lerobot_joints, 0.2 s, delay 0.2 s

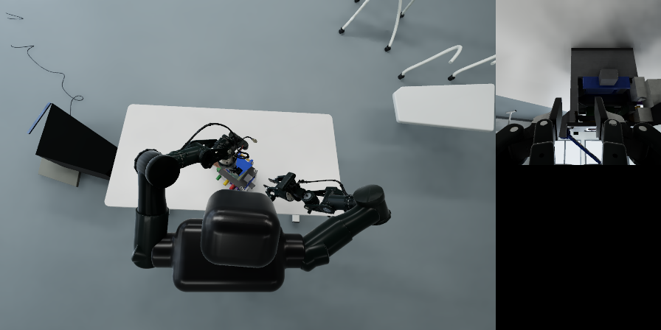R joints 73 -54 -33 116 -106 -7 -14, 300 -148 132, 43 56 -71, -79 61 0, 36. L joints -123 1 32 -77 7 -48 27, 334 32 240, 1 -1 -100, -61 -79 0, 26. Camera 10 -45 1283, 31 0 -95, 2 -100 1
{"right_j1.pos": 73.3, "right_j2.pos": -53.6, "right_j3.pos": -33.0, "right_j4.pos": 115.9, "right_j5.pos": -105.9, "right_j6.pos": -7.4, "right_j7.pos": -13.8, "right_grip.pos": 41, "left_j1.pos": -123.3, "left_j2.pos": 0.6, "left_j3.pos": 32.3, "left_j4.pos": -77.2, "left_j5.pos": 6.7, "left_j6.pos": -48.4, "left_j7.pos": 26.7, "left_grip.pos": 29}

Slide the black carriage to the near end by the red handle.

{"right_j1.pos": 73.3, "right_j2.pos": -53.6, "right_j3.pos": -33.0, "right_j4.pos": 115.9, "right_j5.pos": -105.9, "right_j6.pos": -7.4, "right_j7.pos": -13.8, "right_grip.pos": 41, "left_j1.pos": -125.1, "left_j2.pos": 2.9, "left_j3.pos": 30.8, "left_j4.pos": -78.7, "left_j5.pos": 8.6, "left_j6.pos": -45.5, "left_j7.pos": 25.8, "left_grip.pos": 25}
